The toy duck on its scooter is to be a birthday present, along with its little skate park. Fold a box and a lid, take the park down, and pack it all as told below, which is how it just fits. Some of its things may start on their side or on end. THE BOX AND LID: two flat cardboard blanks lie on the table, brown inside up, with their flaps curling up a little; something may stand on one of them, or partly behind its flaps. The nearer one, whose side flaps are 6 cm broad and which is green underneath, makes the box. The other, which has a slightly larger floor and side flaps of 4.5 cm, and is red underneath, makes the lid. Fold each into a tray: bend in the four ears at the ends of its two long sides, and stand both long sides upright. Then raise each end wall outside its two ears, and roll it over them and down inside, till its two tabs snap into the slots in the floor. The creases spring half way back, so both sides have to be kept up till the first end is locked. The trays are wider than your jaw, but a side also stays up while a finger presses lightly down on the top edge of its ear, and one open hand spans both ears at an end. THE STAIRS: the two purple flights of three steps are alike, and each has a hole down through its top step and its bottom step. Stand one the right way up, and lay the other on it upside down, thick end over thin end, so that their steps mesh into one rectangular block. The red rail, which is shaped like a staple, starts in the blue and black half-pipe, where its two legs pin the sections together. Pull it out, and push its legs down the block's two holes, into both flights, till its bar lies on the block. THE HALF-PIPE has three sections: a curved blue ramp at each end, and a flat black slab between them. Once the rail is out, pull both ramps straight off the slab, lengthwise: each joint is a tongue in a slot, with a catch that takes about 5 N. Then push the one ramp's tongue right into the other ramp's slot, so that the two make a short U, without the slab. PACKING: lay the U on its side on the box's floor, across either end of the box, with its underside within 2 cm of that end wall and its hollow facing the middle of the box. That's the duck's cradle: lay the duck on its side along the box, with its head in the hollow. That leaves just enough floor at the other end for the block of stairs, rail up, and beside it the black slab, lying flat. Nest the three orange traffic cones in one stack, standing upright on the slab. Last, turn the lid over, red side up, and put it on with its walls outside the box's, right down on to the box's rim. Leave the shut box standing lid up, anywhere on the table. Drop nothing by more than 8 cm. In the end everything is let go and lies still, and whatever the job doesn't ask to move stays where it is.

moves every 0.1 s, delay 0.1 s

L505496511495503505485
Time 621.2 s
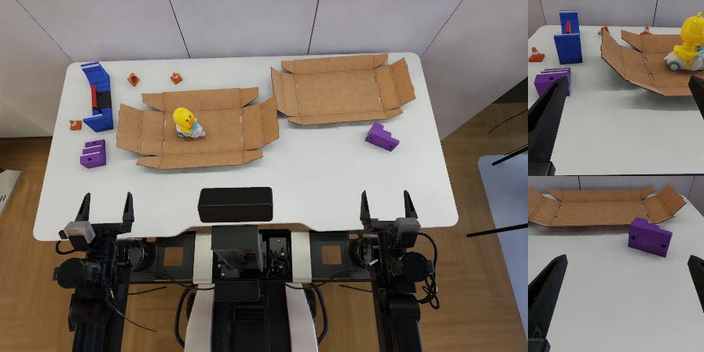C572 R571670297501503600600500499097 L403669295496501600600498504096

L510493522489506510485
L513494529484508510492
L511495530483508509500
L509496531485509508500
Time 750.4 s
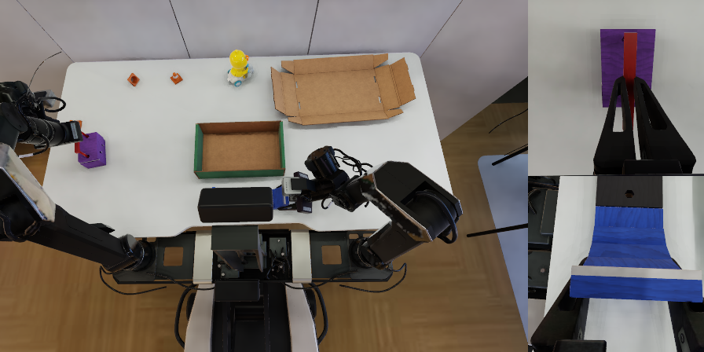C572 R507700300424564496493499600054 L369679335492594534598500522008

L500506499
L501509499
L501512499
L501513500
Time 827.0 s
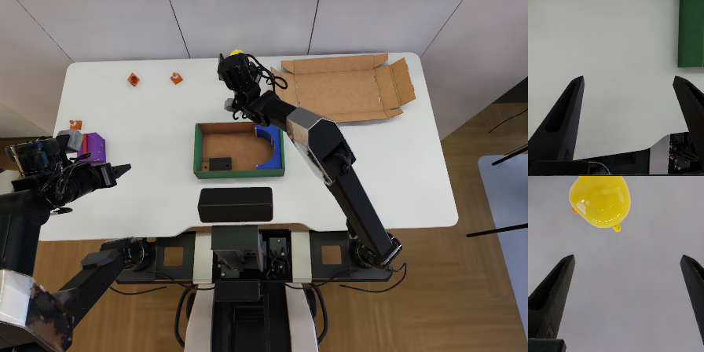C572 R477667392478537590409459495085 L408663309518580557597475504071

R504504509503502500500
R503502509503502501500
R504504509502502500500
R504505509502501499500
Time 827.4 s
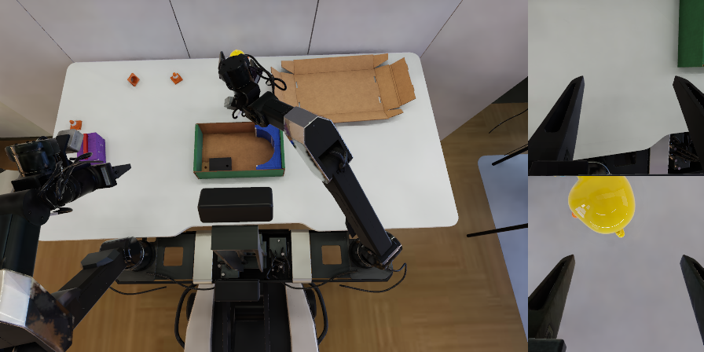C572 R477669395480533592409458495085 L408663309518580557597475504071

R504501507
R504499504
R503499502
R502499502
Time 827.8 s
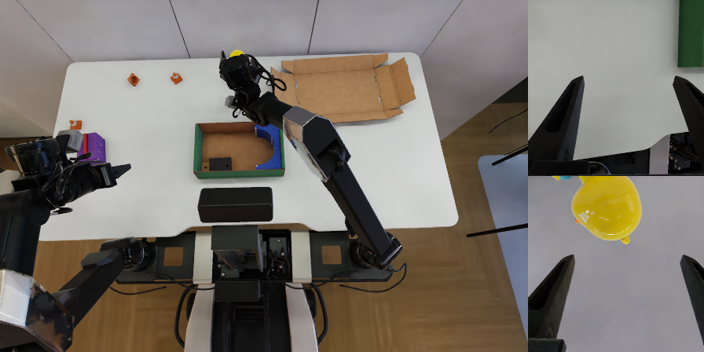C572 R477670397480532593409459495085 L408663309518580557597475504071

R502499501
R503499501
R502500501
R502500501
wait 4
R499508506
R498515511
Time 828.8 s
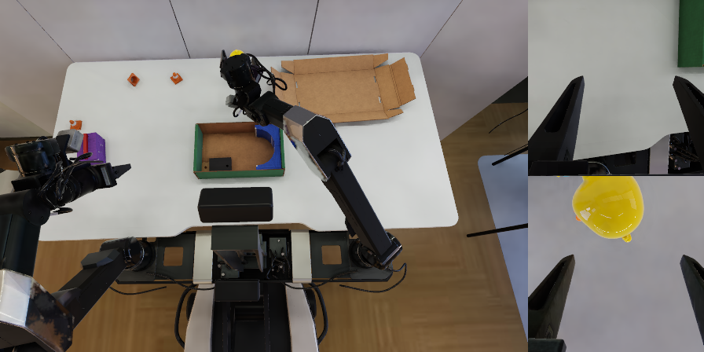C572 R477670397480531593409459495085 L408663309518580557597475504071

R499520514
R498519512500499500500
R498513509
R499506505
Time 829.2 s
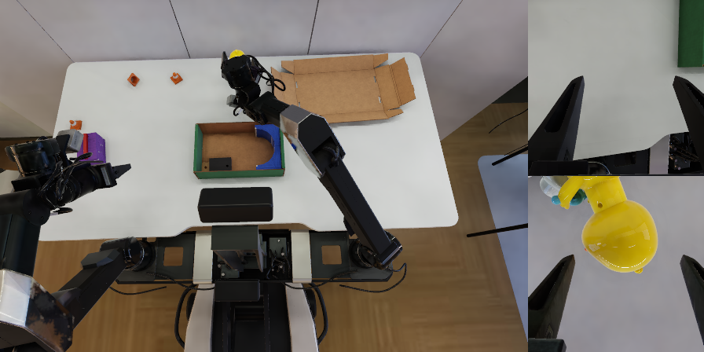C572 R477676402480532593409459495085 L408663309518580557597475504071

R499504505
R498504505
R498506505
R498507505
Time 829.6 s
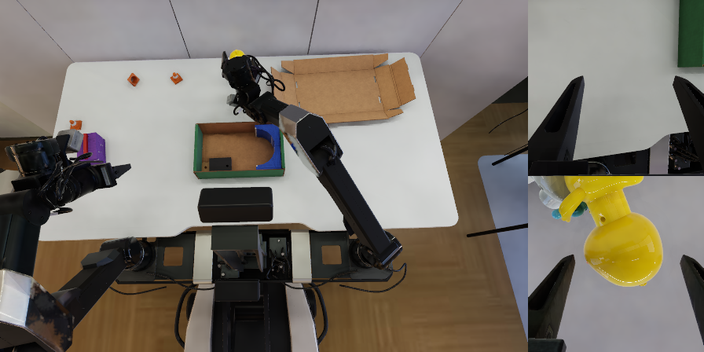C572 R477678404480531593409459494085 L408663309518580557597475504071

R499506505
R499506505
R499504503
R499502501500499501460
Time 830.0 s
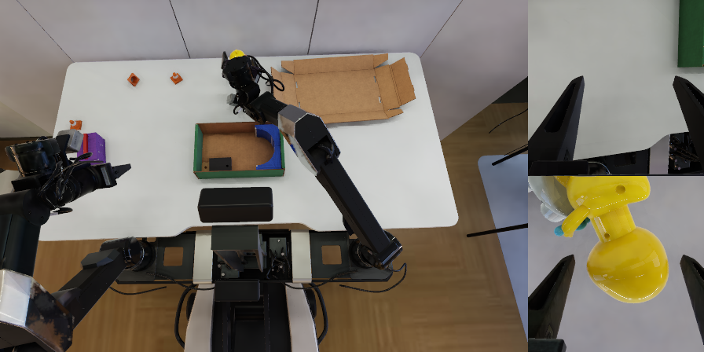C572 R476681405480531593409458494085 L408663309518580557597475504071

R499500500500499501460
R499500500500499500460
R500501500499500500460
R500501500499500500460
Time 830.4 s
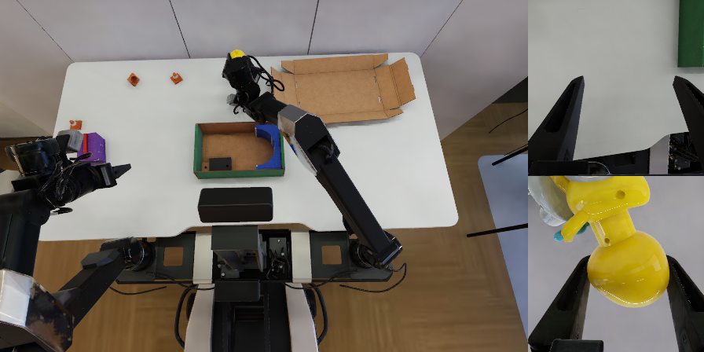C572 R476681406479531593409458494056 L408663309518580557597475504071

R500500500500500500460
hold
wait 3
R501481495498500502490
R502463490496500505490
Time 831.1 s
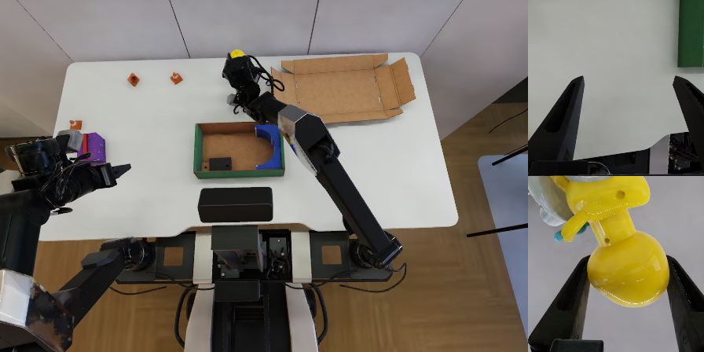C572 R476681405479532592409458494056 L408663309518580557597475504071

R503457484493500510490
R503457481491501515490
R504466478489502514490
R505471478488502513490
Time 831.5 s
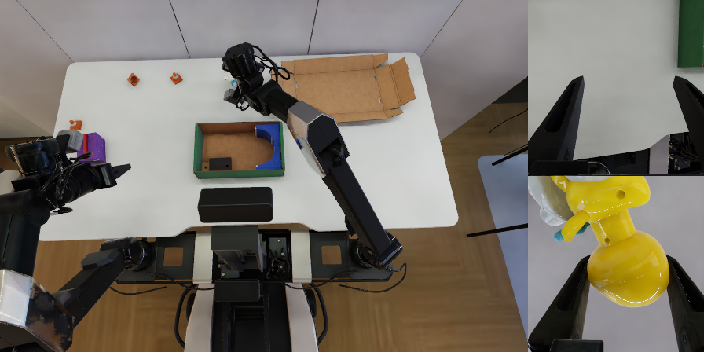C572 R478669399475542587416446502056 L408663309518580557597475504071

R504474478488503513490
R505472478488503513490
R505473476489504514490
R506475475490505514490
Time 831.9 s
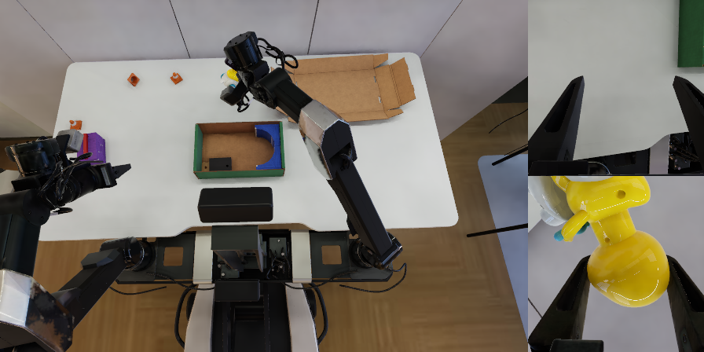C572 R480662390471555579427434519056 L408663309518580557597475504071

R506480473489505512490
R506485472487504511490
R505489472486505511490
R505489472487506511490
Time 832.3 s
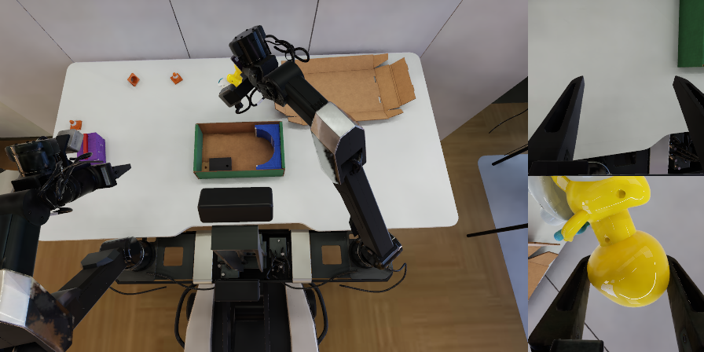C572 R484657380467564569441429538056 L408663309518580557597475504071

R505491471487506510490
R504493470486506509490
R505498470486507508490
R504500471486507508490
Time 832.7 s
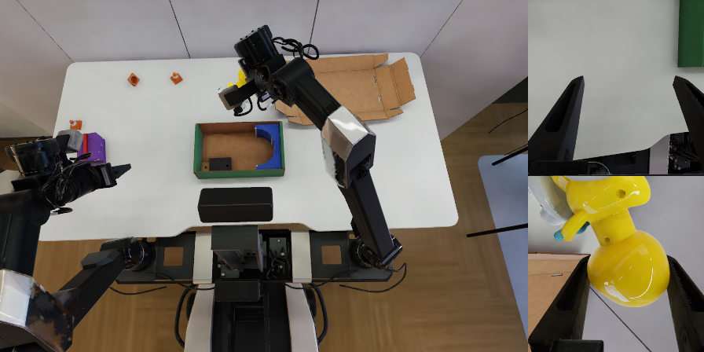C572 R487656369465573559456432558056 L408663309518580557597475504071

R504502471485507507490
R505505473485508506490
R504509475485509505490
R504510475486509505490
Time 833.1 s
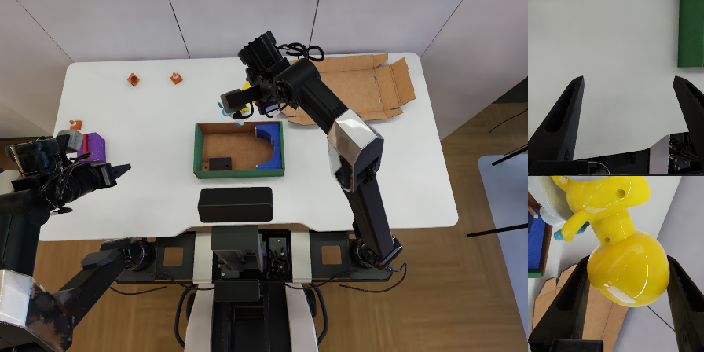C572 R489658359464581546471444577056 L408663309518580557597475504071

R504514476486509505490
R504516477485510505490
R504517479485510504490
R504518481486510503490
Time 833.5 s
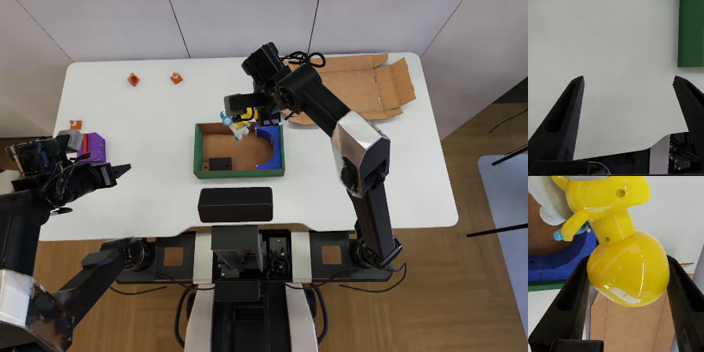C572 R491664350464587533487460591056 L408663309518580557597475504071

R504519481486511503490
R503519482486512503490
R502510489492507501490
R502509490493505500490
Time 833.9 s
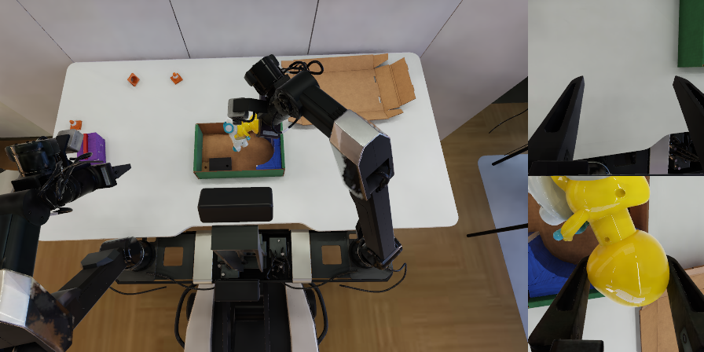C572 R493671343466592521503478598056 L408663309518580557597475504071

R501510488491507501490
R502511488491507501490
R501507492495504501490
R501505494496503501490
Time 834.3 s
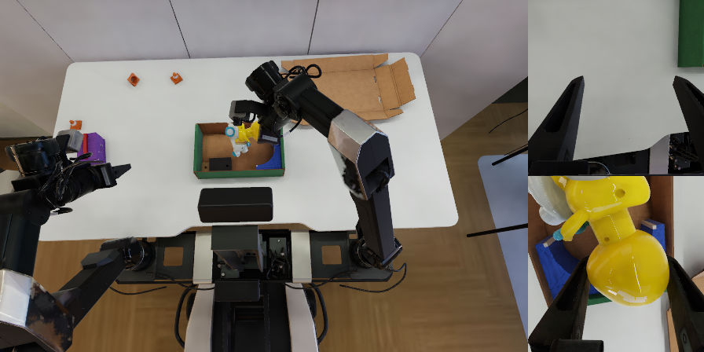C572 R494675340467593514512489599056 L408663309518580557597475504071

R500504494496504501490
R500505494496504500490
R501505494496503500490
R500505494496503501490
